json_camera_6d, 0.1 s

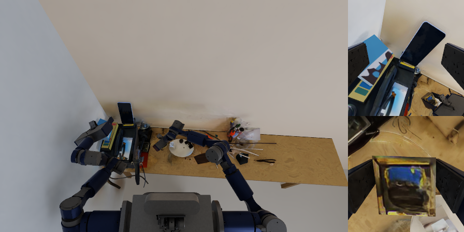R -89 182 1317, -25 25 94, 70 -62 35, 64. L -368 38 1016, 2 -38 92, 89 -41 -19, 86. Camera 1294, 1 -49 -87
{"right": {"position": [-0.089, 0.182, 1.317], "rotation": [-0.672, -0.741, 0.019, 0.698, -0.624, 0.350], "gripper": 0.064}, "left": {"position": [-0.368, 0.038, 1.016], "rotation": [-0.451, -0.827, -0.335, 0.892, -0.412, -0.185], "gripper": 0.086}}

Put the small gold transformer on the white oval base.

{"right": {"position": [-0.088, 0.161, 1.279], "rotation": [-0.728, -0.685, -0.014, 0.630, -0.677, 0.380], "gripper": 0.024}, "left": {"position": [-0.370, 0.039, 1.017], "rotation": [-0.451, -0.828, -0.334, 0.893, -0.412, -0.183], "gripper": 0.086}}
